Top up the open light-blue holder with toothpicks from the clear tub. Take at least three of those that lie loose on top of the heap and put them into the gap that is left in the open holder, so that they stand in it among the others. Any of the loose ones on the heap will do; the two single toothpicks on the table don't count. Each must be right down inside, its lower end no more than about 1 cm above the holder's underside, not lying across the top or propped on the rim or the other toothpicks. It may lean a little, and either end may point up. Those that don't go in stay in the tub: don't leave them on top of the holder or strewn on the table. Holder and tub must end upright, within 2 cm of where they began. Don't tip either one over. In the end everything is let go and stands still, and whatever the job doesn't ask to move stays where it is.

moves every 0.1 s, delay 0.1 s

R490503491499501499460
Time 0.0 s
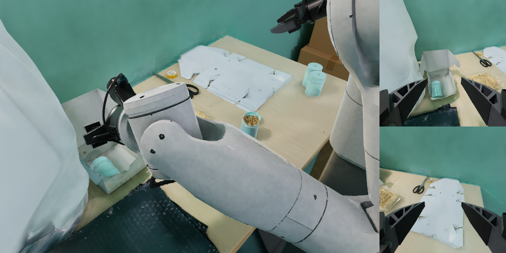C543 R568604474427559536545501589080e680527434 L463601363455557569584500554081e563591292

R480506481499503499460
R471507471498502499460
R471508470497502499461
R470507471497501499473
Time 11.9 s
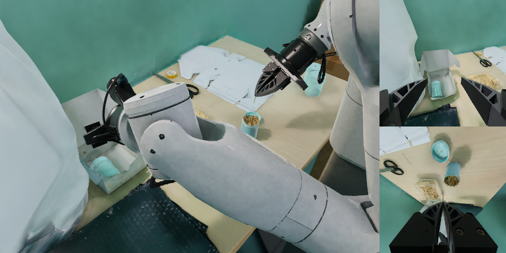C543 R544619409432570478548520415001e668572423 L463601363455557569584500554081e563591292

R504506503485514506500
R502507503487513505500
R502506502492509503500e498510457
R501504501496504502500e495509468
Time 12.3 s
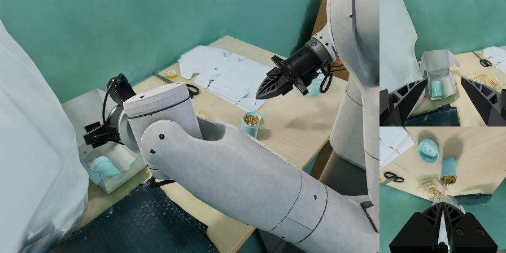C543 R545622410422559479530506405001e671576402 L463601363455557569584500554081e563591292

R500504502497503501500
R500506502497503501500
R500506501498502501500e493506477
R501505501e491508474
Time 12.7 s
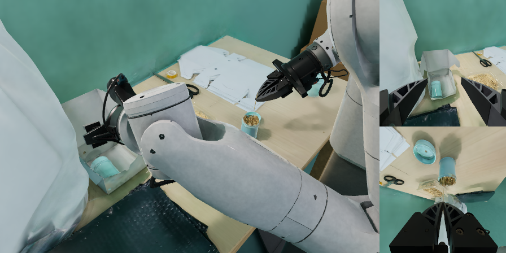C543 R545623410421558479528503404001e670578395 L463601363455557569584500554081e563591292

R500501502
hold
hold
hold
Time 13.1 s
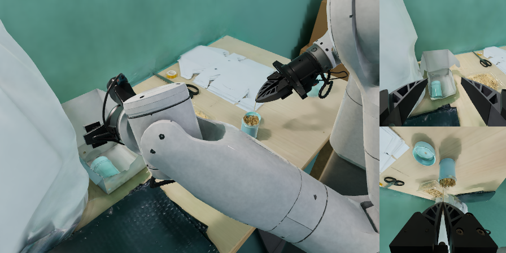C543 R545624410421557479527503404001e667580389 L463601363455557569584500554081e563591292

hold
R498502501
R495504501
R493504501e485510485
R493504500e482512480
R494504502
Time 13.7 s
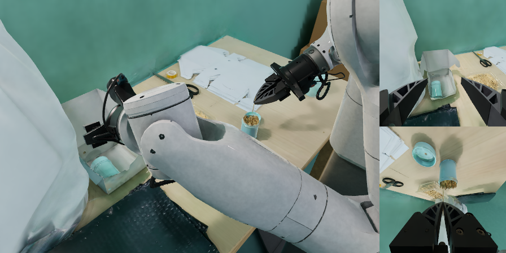C543 R544626410421558479528503404001e665582387 L463601363455557569584500554081e563591292

R497507502
R499510501e490504486
R499511500e488505483
R499511501
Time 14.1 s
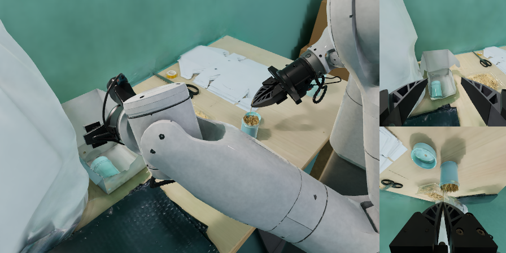C543 R542629410421557479527503404001e661584382 L463601363455557569584500554081e563591292

R500511501
R500510501
R499508500e492503490
R499507499e490503488
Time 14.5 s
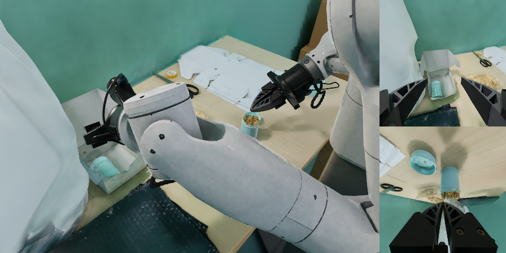C543 R543633410421558479528503404001e659585379 L463601363455557569584500554081e563591292

R499503501
R500503501
R499504501
R499506501
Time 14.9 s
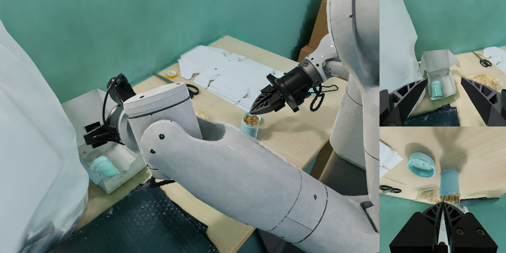C543 R543635410421557479527503404001e657586377 L463601363455557569584500554081e563591292

R499505500e494502494
R499502499500500500514e495501493
R499500501499501500509
R500499501500501500506
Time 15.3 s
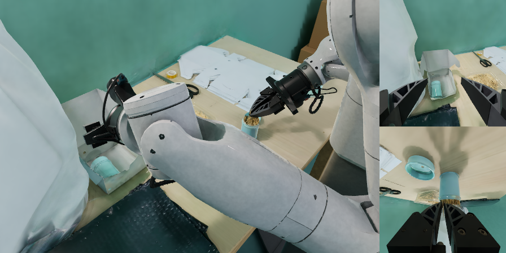C543 R542636410421557479527502404007e655586375 L463601363455557569584500554081e563591292

hold
hold
hold
hold
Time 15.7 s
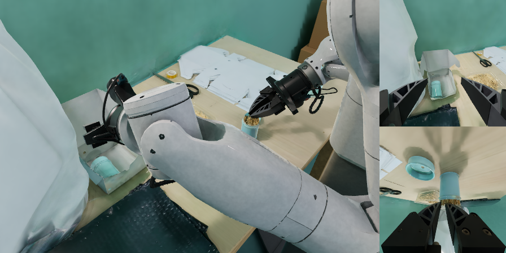C543 R543636410421557480526502404010e655586375 L463601363455557569584500554081e563591292

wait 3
R499497500503497499500
R499493500507494497500
R495488499511490495500
R492487497513488495500
R488486497514487495500
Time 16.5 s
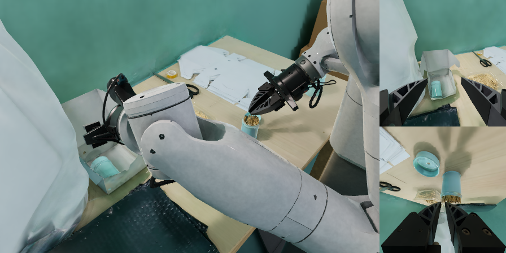C543 R542634411426564480535511407010e656587380 L463601363455557569584500554081e563591292

R487488496514487494500
R483488495515487495500
R481490494514487495500
R480492493514487495500
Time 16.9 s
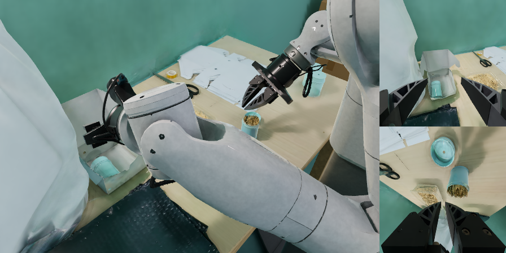C543 R536630409436574482552525418010e652591393 L463601363455557569584500554081e563591292

R479493494514487494500
R478495493514487494500e469506544
R477496494515487494500e465503545
R478499494515486494500
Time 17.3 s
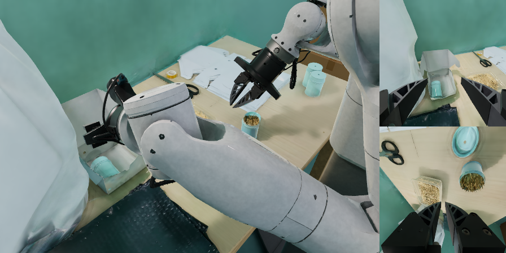C543 R527627407446584489569536437010e638594409 L463601363455557569584500554081e563591292

R477499494514487494500
R477500494514488494500
R477500493514487494500e455490534
R478501493514487493500e455486535
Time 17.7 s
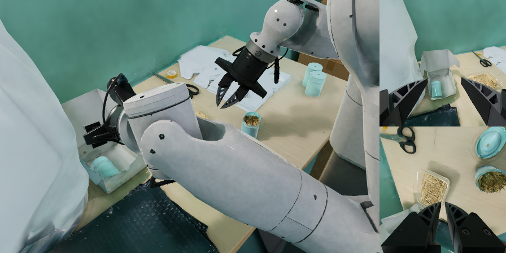C543 R519627405454589496580540456010e624594419 L463601363455557569584500554081e563591292

R480503497515487493500
R480504495515488494500
R480504495514488494500e454475526
R482505495514487493500e451465534
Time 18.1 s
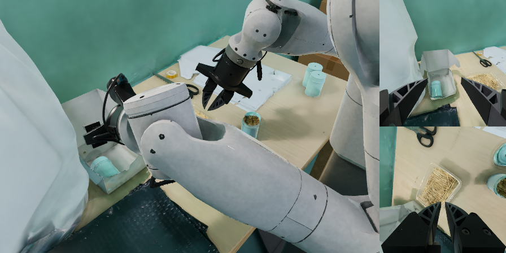C543 R511627403462592507590539478010e606588428 L463601363455557569584500554081e563591292

R483505502516487493500
R485507500516488493500
R486506498515488493500e457467508
R487506499515487493500
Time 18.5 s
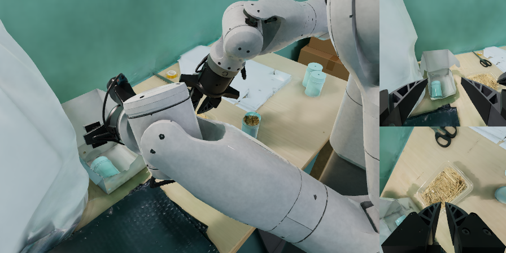C543 R504629402468593519595532502010e589575437 L463601363455557569584500554081e563591292

R488506501516487494500
R491508500515488494500
R491508500515488493500
R493508500515488493500e471477487
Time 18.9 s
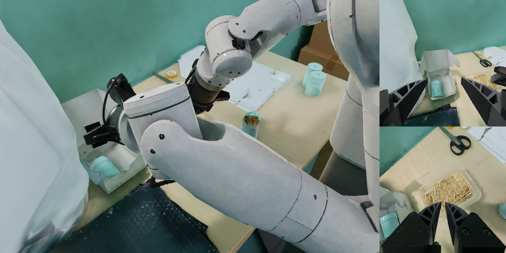C543 R500632401471590533595521524010e575566435 L463601363455557569584500554081e563591292

R493508501515488494500
R495508502516488494500
R497509502515488493500e478483482
R497508502515488493500
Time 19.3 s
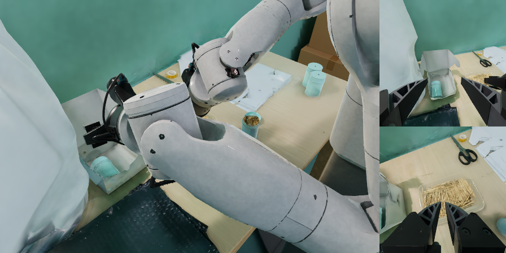C543 R497636400473584548589503545010e565559428 L463601363455557569584500554081e563591292

R497507504515488494500
R499505502509493497500
R500504502504497499500e490487493
R500505503e490485494
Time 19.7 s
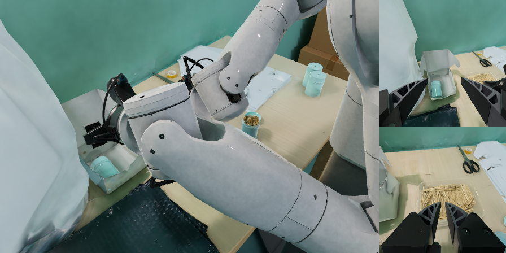C543 R497639400472579554584493554010e560556422 L463601363455557569584500554081e563591292

R498503504503499500500
R500505504503499499500
R500506502
R500505502e495493494
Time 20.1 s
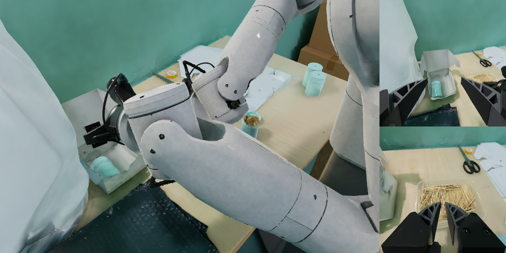C543 R497640401471577556583491555010e558553421 L463601363455557569584500554081e563591292

R500503502e495492495
R499499503
R500500502
hold
